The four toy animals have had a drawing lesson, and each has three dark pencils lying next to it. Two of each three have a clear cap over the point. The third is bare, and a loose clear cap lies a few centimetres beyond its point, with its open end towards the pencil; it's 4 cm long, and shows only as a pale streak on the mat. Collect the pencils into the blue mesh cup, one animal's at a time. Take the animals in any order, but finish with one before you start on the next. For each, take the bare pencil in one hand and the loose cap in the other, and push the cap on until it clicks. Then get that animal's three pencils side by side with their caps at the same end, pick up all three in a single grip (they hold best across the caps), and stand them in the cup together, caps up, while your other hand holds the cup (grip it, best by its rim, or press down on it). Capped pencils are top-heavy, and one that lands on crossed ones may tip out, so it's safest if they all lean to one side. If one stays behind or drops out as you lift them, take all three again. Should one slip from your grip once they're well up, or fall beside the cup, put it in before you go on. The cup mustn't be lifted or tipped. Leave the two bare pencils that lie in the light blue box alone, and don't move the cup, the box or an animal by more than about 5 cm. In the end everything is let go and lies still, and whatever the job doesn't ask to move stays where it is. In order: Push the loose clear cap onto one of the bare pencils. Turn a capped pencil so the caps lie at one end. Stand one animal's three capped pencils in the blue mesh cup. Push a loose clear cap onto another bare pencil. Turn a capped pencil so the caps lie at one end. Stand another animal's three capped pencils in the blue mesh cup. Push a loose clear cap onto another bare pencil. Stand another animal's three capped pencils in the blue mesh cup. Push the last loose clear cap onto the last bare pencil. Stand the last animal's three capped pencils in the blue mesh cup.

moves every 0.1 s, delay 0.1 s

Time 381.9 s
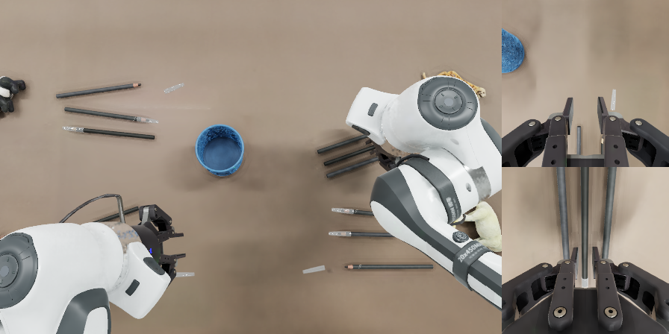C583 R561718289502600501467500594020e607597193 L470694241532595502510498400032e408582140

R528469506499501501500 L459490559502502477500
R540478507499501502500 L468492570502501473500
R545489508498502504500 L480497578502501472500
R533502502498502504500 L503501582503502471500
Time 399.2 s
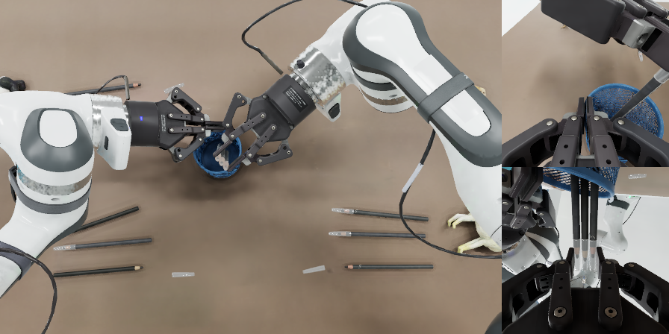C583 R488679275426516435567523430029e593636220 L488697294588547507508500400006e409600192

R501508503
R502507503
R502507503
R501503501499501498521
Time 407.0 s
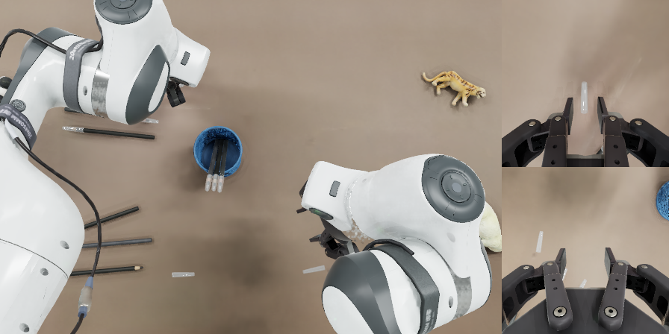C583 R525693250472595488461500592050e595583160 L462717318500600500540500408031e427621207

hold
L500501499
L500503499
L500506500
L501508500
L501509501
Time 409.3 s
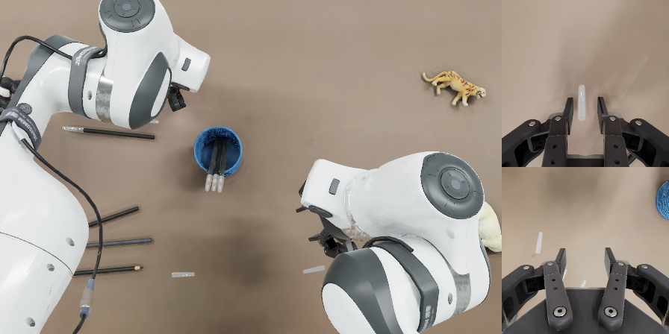C583 R525693251471595488462500592050e595583161 L462721317499600500540500408031e428622207

L502501503500500499468
L502501502500500499468
L501502502500500500483
L500501502499500500490
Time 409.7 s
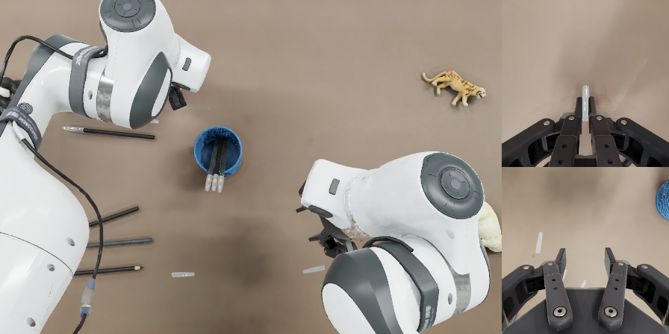C583 R525693251471595488462500592050e595583161 L462721318500600500540500408010e428622207

L500501502499500500490
L500501501499500500490
hold
L499501499
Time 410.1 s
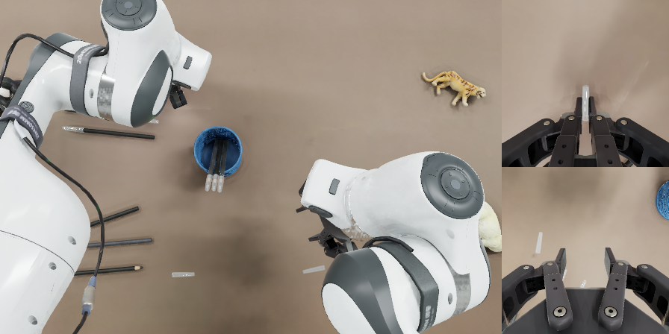C583 R525693251471595488462500592050e595583161 L462721318500600500540500408010e428623207

L499501499
L499501499
L498492498
L498483497
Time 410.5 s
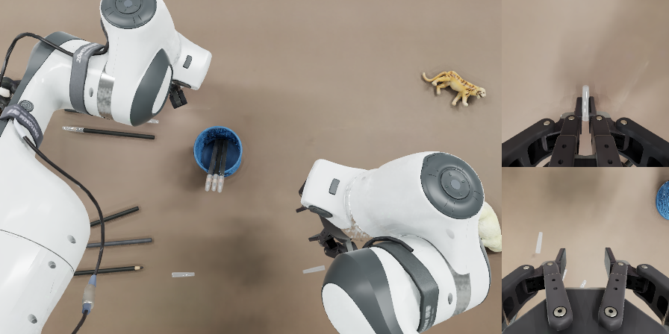C583 R525693251471595488462500592050e595583161 L462721318500600500540500408010e428623208

L490474485
L483465474
L472466456
L463470440
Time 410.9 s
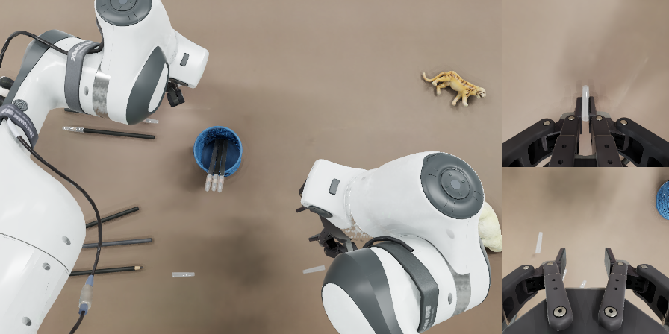C583 R525693251471595488462500592050e595583161 L461719318500600500540500408010e427621206

L458477425
L456483414
L459486403
L462487396501503499490
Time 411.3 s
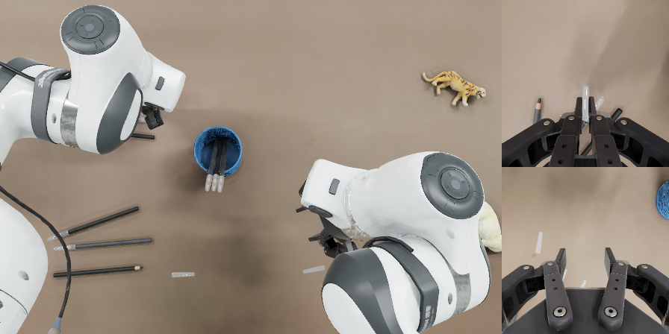C583 R525693251471595488462500592050e595583161 L451715304499600499542499409010e422607196

L473488388501503499490
L484488382502503499490
L506489382502503499490
L523489384
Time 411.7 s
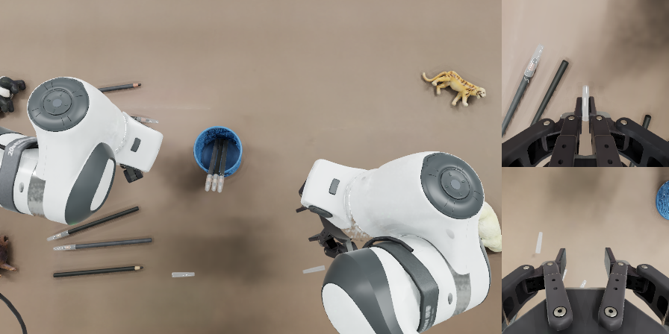C583 R525693251471595488462500592050e595583161 L445715279499600498540498408010e416593180

L541490394
L552492405
L561493419
L566495430
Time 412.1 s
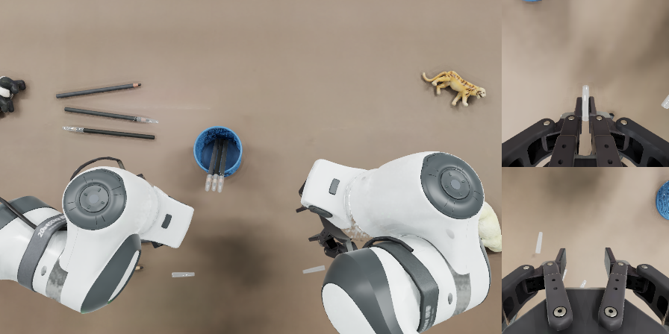C583 R525693251471595488462500592050e595583161 L457713255500600497539498408010e413586165

L565496443
L561497453
L545502466
L533507477
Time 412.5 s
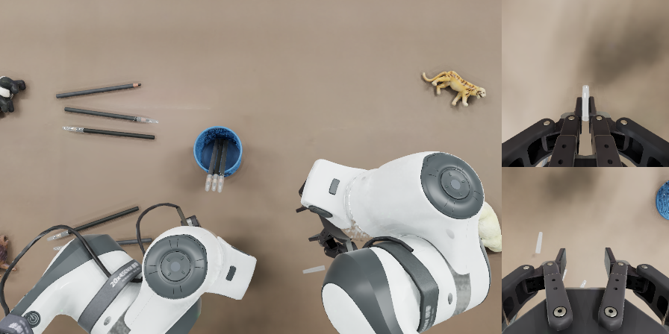C583 R525693251471595488462500592050e595583161 L482713236500600498538498408010e416585160

L517515489
L506521495
L500520497
L498517497
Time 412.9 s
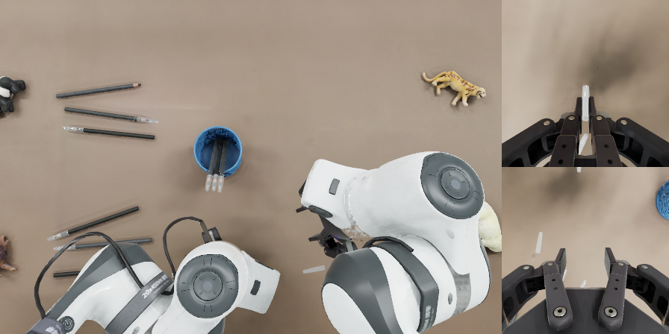C583 R525693251471595488462500592050e595583161 L489715233500600499538499408010e419586161

L497510497
L497504497
L496500497
L496498497
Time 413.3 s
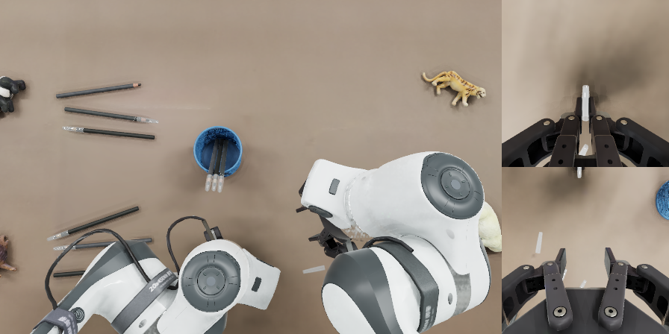C583 R525693251471595488462500592050e595583161 L489720233500600498538498408010e421587164

L496498497
L496498496
L496498495
L496498495
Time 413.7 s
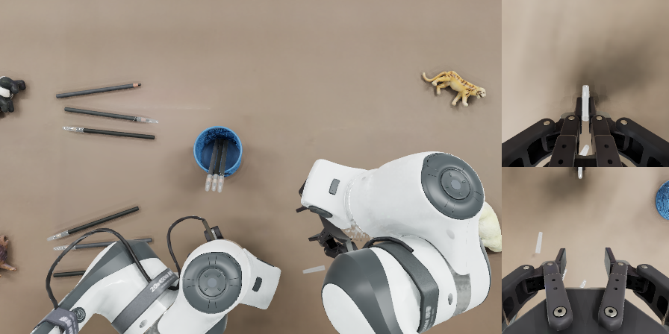C583 R525693251472595488462500592050e595583161 L489720233500600499539499408010e421587164

L495498495
L495497496
L496496497
L497496498
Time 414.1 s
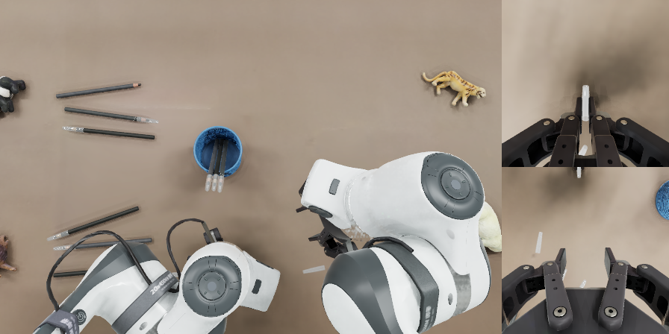C583 R525693251472595488462500592050e595583161 L489721232500600499539500408010e421587164

L498496499
L499498499
hold
hold
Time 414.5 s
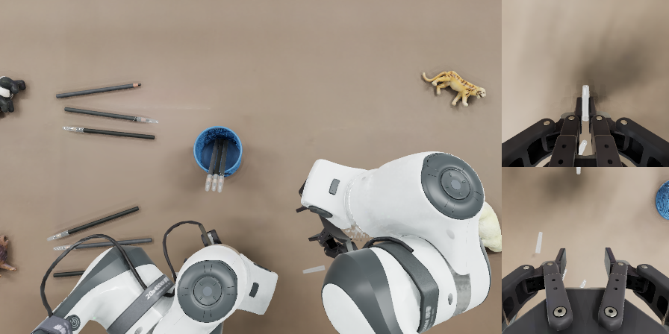C583 R525693251472595488462500592050e595583161 L488719232500600500539500408010e420586162

hold
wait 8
R500500500500500500490 L501501501499501500514
R500500500500500500490 L501501501499501500509
R500500500500500500490 L501501501499501500509
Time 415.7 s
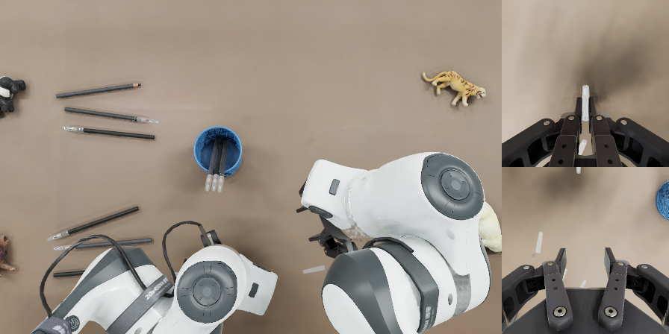C583 R525693251472595488462500592045e595583161 L488719232500600500539500408013e419586162

hold
hold
hold
hold
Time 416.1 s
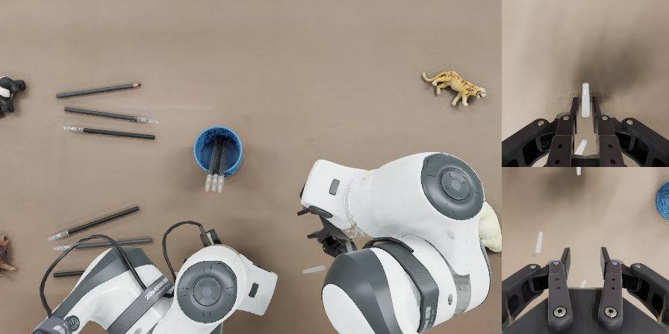C583 R525693251472595488462500592039e595583161 L488719232500600500539500408019e420586162

L501501501
L502501501
L502501501
L502501501
hold
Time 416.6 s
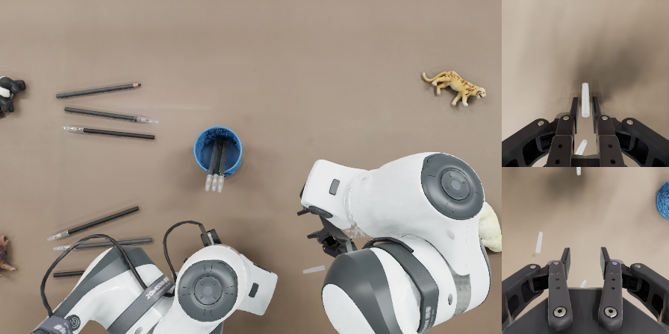C583 R525693251472595488462500592039e595583161 L488719232500600500538500408019e420586162

L500491501
L499482501
R497502492 L490471506
R494504485 L480462510501500499500
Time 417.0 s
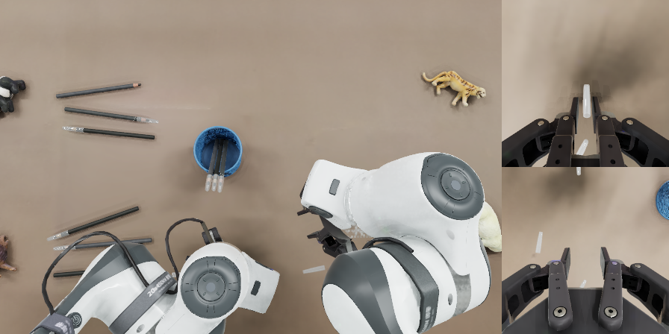C583 R525693251472595488462500592039e595583161 L489718233499600499538499407019e419586163

R483511465 L460465519501502497500
R472516449 L444471526501503496500
R454521443 L430481534501503495500
R444524445 L423489538501504495500
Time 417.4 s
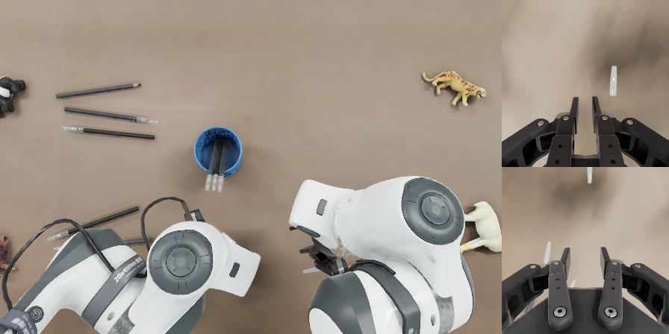C583 R520697242473595488461501592039e593583158 L479711242500600499535499406019e416585161

R435523462 L423494541501504494500
R430523479499500503500 L427495544502504494500
R432524498497500503500 L434495549503505494500
R433526511495499504500 L441496556503505494500
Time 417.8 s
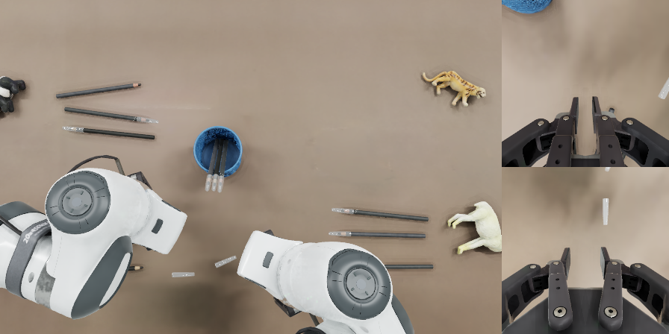C583 R506702230475596492462498592039e591583156 L457710255504600499530498405019e411585162

R446531515493500505500 L448497565503505494500
R461535514493500505500 L452501573502505494500
R475533511494500504500 L456504578501505495500
R483528507495500503500 L458506582500505495500
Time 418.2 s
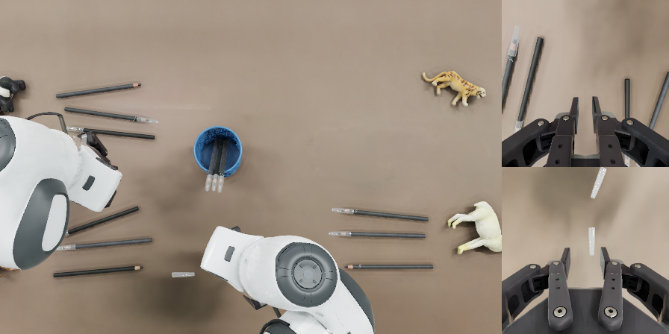C583 R492710231473596491461498592039e589588172 L435707276510599502523500403019e408587170

R486517504497500502500 L463506585500505496500
R487509503 L467505588501505496500
R488504503 L474505581501504496500
R489503503 L479505574501504495500
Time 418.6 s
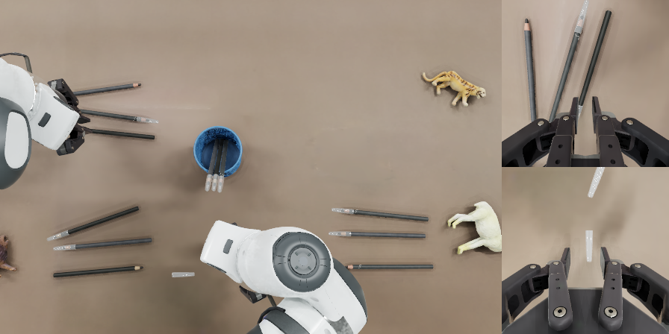C583 R491715232473596490461499592039e588590178 L422708299513599502518499402019e408596187

R490503504 L488513553501502496500
R491504504 L495519537501501497500
R492504503 L501520521
R493505502 L505516511
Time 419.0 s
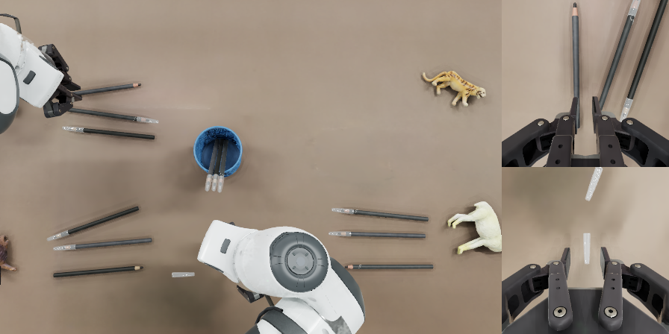C583 R490715232472596490461499592039e588591178 L416712313515599502514500401019e407606199

R496504501 L504507507501499497500
R498502500 L503499506502499497500
L502495506502498497500
R501498499 L501494506502498498500
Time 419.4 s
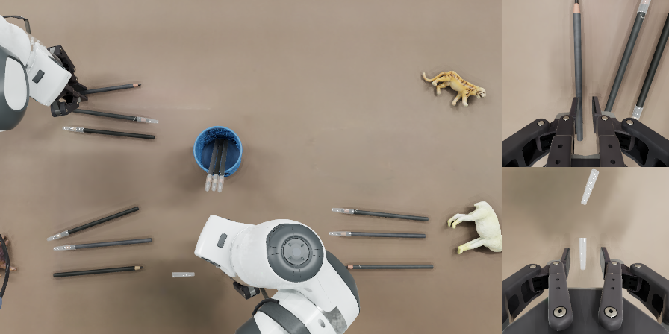C583 R488717233471595488461500592039e587592182 L417718315515599500513498401019e408609202

R502497499 L501495505502498498500
R502498499 L502495504502498498500
R503498499 L501496503502498498500
R503498499 L501497502
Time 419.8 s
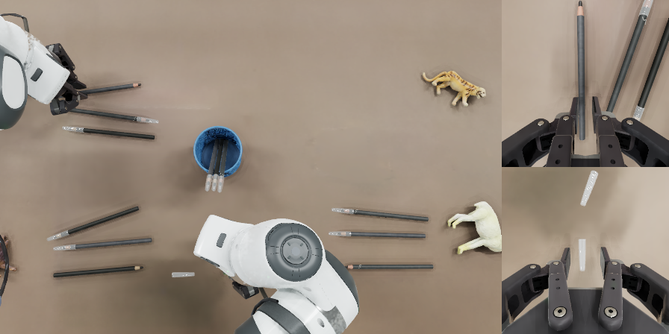C583 R488717233471595488461500592039e587593182 L417717315516599501514499401019e407609202

R503498499 L500498501
R503498499
R503498499 L501499498
R502498499 L501499498
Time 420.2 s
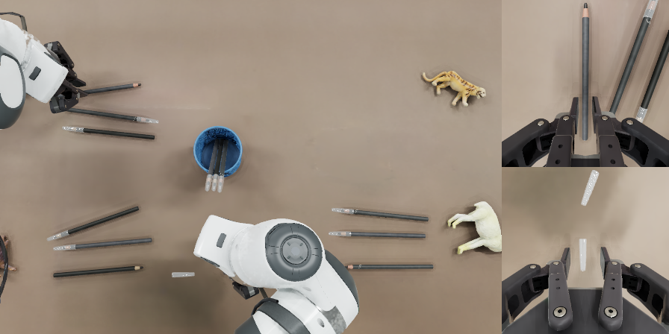C583 R488717233471595488461500592039e587592182 L417717317517599502515500401019e407609203

R502498499 L500499497
R502498499 L500499497
R502499499 L500499497
L500499497
R501501499 L500499497
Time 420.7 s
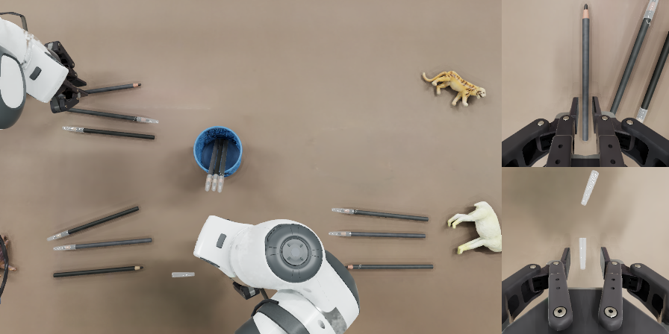C583 R488716233472595488461500592039e587592181 L417717317517598503515500401019e407609203

R501501499 L500499497
R501501499 L500499497
L500499497
L500499498
hold
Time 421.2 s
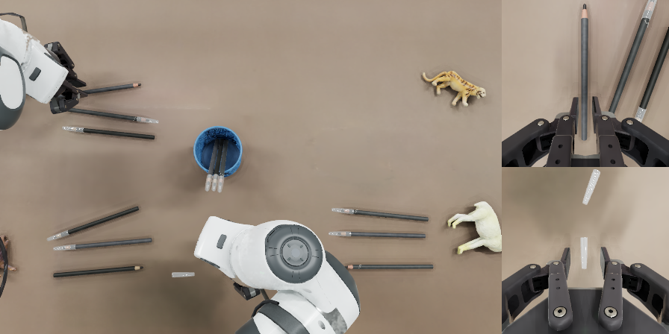C583 R488716232472595488461500592039e587592181 L417716316517598502515500401019e407609202

hold
hold
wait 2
R500502500 L500502501500500500509
R500503500 L500503501500500500509
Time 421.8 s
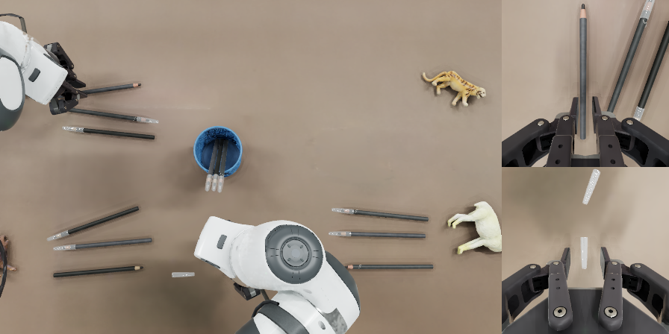C583 R488716232472595488461500592039e587592181 L417716316517598502515500401019e407608202

R500506500 L501506502500500500508
R500507500 L501508503
R499509500 L501510504
R499510501 L500511505
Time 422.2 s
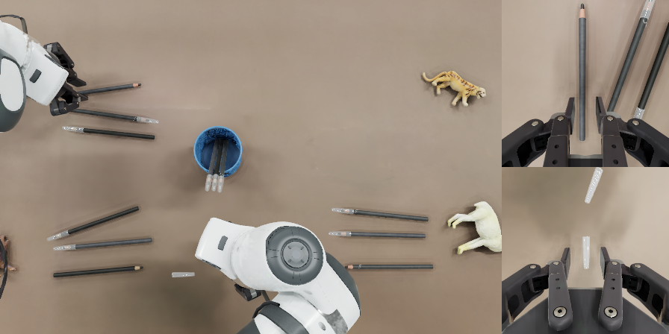C583 R489717232472595488461500592039e587592181 L417717316517598503515500401027e407608202

R498510502 L500511505
R497510502 L500511506
R497510503 L500512506
R496510503 L500512507
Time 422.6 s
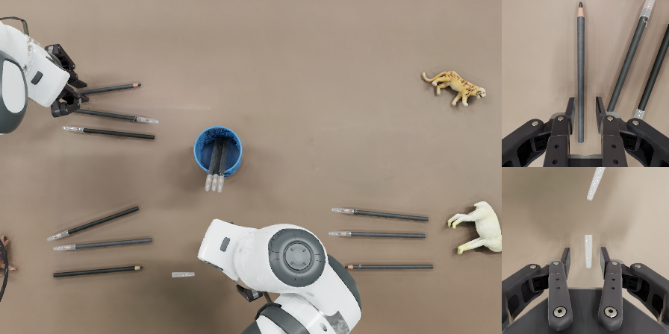C583 R490718231472595488462500592039e587592181 L417718315517598503515500401027e407608202

R495511503 L500513507
R494512503 L500513507
R494511502 L500512507
R493510502 L500510507
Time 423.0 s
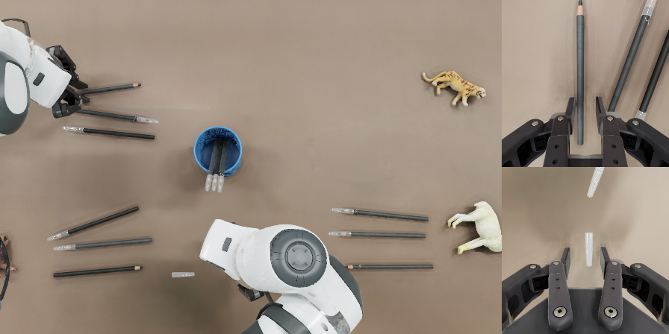C583 R490719232472595488462500592039e587592181 L417719315517599503515500401027e407609202

R492510502 L500509507
R492509503 L500508507
R492509503 L500507507
R493508502 L500505507
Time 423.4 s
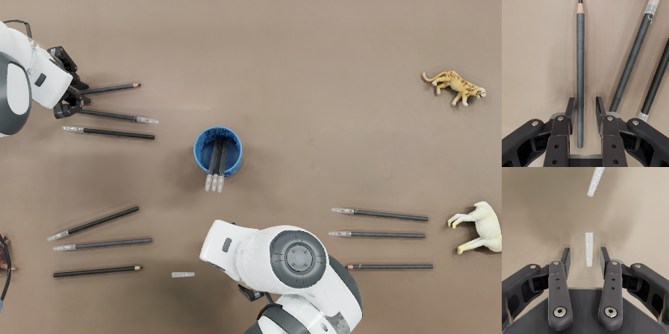C583 R490719232472595489462500592039e587592181 L417720315517599502516500401027e407609203

R500500500500500500500 L500500500
R500500500
hold
hold
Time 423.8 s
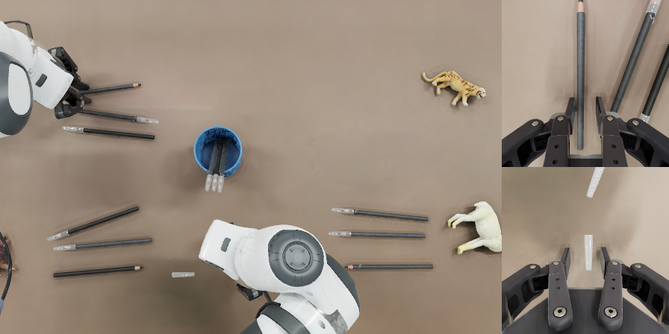C583 R489721232472595489461500592040e587593183 L417721315517599502516500401027e407610203

R501499499500500500460 L500500500500500500472
R501499499500500500460 L500500500500500500472
R501499499500500500461 L500500500500500500472
R502500499500500500476 L500501499500500500487
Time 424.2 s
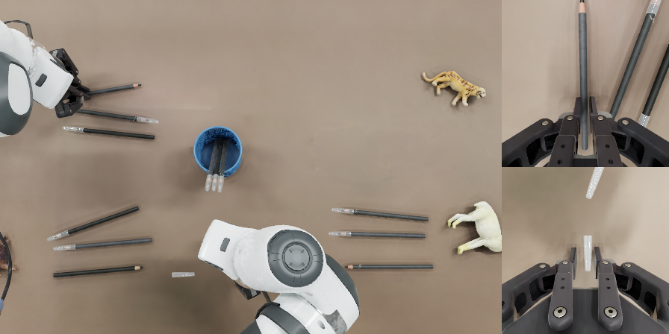C583 R489721232472595489462500592024e587593183 L417721315517598503516500401012e407609203

R503501499500500500490 L500501499500500500492
R503501499500500500490 L500500500500500500492
R503501499500500500490 L500500500500500500492
R503501499
R503501499
R503501499
R503501499
R503491499 L500491499
R503482499 L500482499
R509463500 L501464493
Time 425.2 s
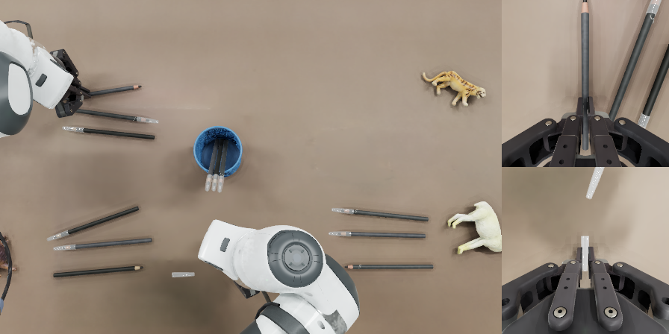C583 R489721232472595489462499592010e587593182 L417721315517598503516500401007e407609202

R515445501500501500490 L502447486
R532439504500510499490 L505447464
R545441505500518499490 L507455443498501501492
R554453504501521498490 L511469419
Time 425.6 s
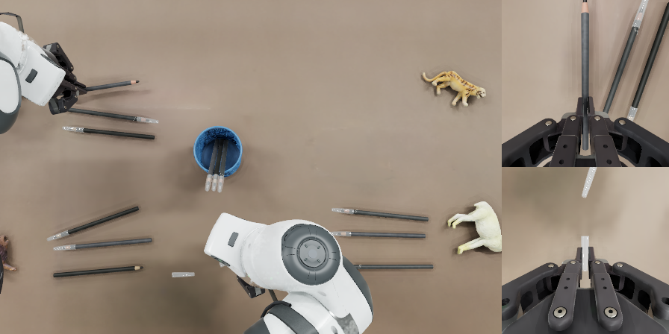C583 R492712233471595489465500594010e589589177 L418712315518598504515501401007e407606200

R558465502502520498490 L515479402498501502492
R547475498502515498490 L521483395499501503492
R535481497501511499490 L526484391500501504492
R519486495500506500490 L531483393500502504492
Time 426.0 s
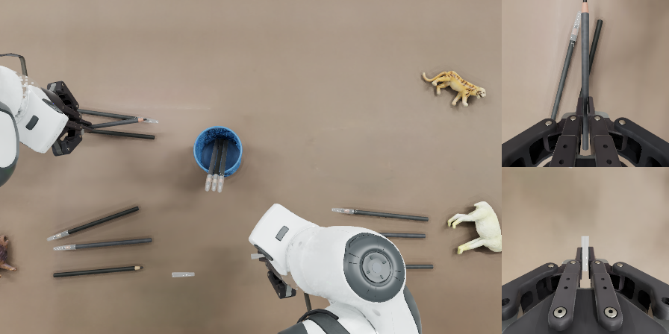C583 R506702237470595496487500599010e591583159 L424706295520598502513499401007e406594184

R509488495 L535483396501502504492
R502489495 L540483403501502504492
R500490496 L543484408502501504492
R499489496 L548485415502501504492
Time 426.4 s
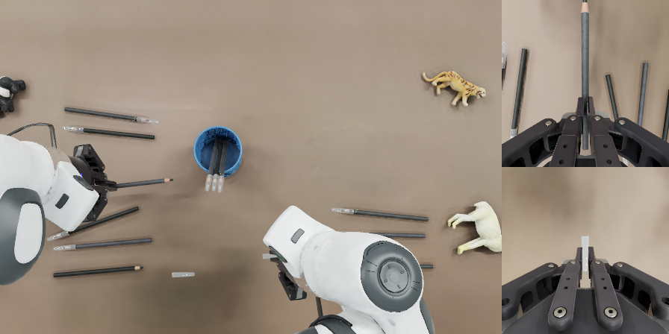C583 R511701237472596498492500600010e591582154 L437704267521598500511498401007e405584163

R499489496 L552485420502501504492
R499489496 L553486429503501504492
R499491498 L553487438503501503492
R500494499 L547489456503501502492
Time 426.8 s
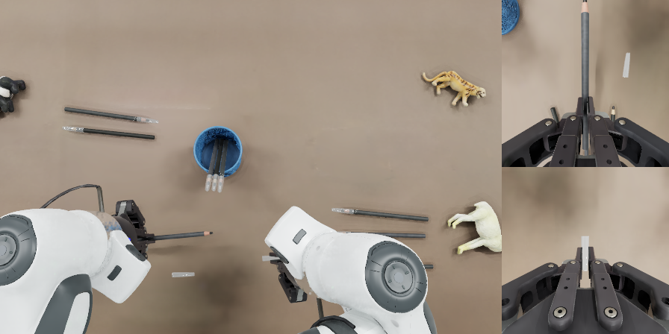C583 R511699236470596497493501600010e591582152 L458701241519598499508498400007e404582145

R500498500 L541491472
L530492486
R499502500 L523494494
R499503500 L514494499
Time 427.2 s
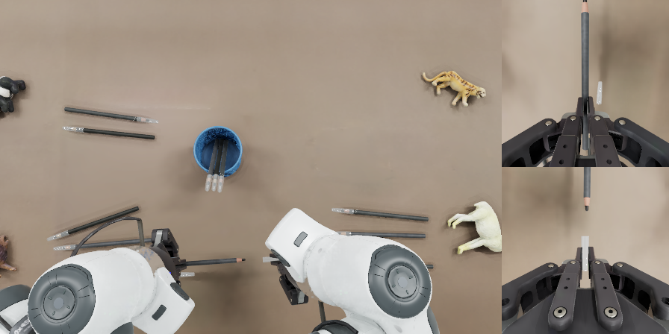C583 R511698235470596498492500600010e591582150 L470699233518598501506500400007e405581140

R499503500 L509494501
R499503500 L507495502
R499502500 L506496501
R498502500 L506496501
R498502500 L506496501
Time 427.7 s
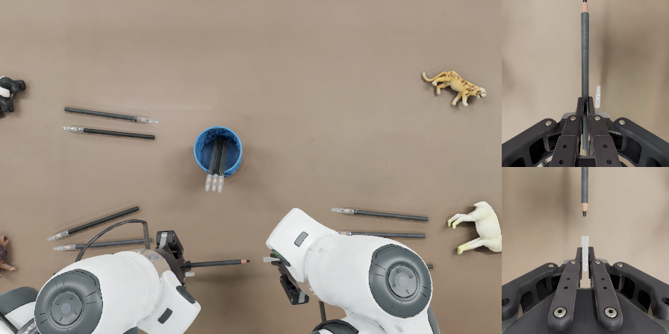C583 R512698235471596498492500600010e591582150 L472699232518598502507500400007e405581140

R498502500 L505496501
R498502500 L503498501
R498502501
R498501501 L498501501
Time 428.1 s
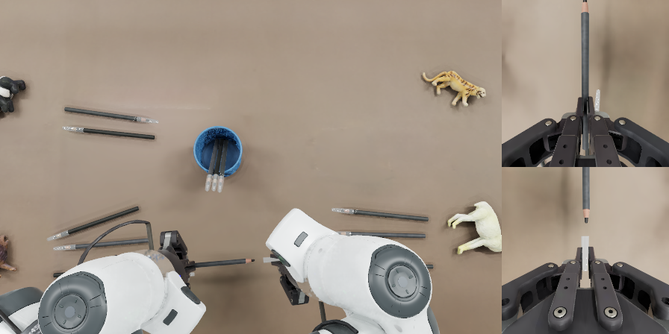C583 R512698235471596497492500600010e591582150 L474698232519598502508501400007e405581140

R498501501 L497501501
R498500502 L497501501
R498499502 L498501500
R498499502
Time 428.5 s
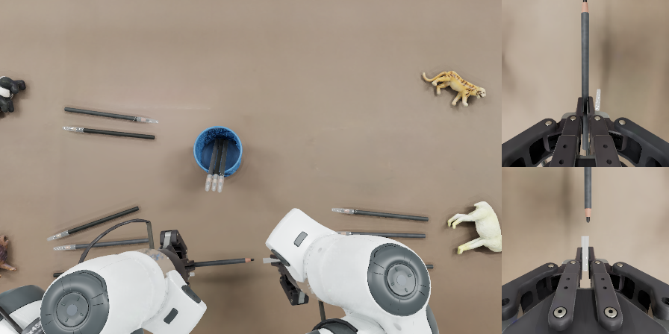C583 R512699235471596497492501600010e591582151 L474698232518598502508500400007e405581140

R498499502
R499499502
R499499501
hold
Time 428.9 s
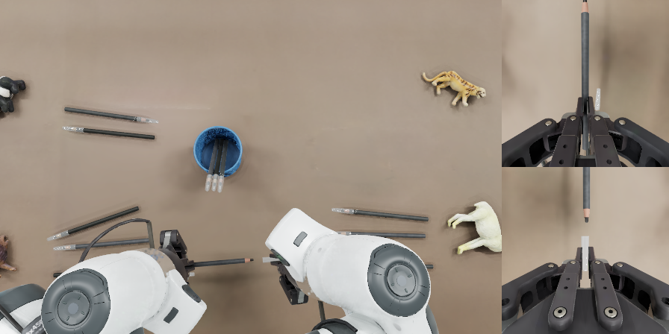C583 R511699235470595497492500600010e591582151 L474698232517598502508500400007e405581141

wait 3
L501499500
L503499500
L505500501
L507500501
L509500501
L510500502
L509500502
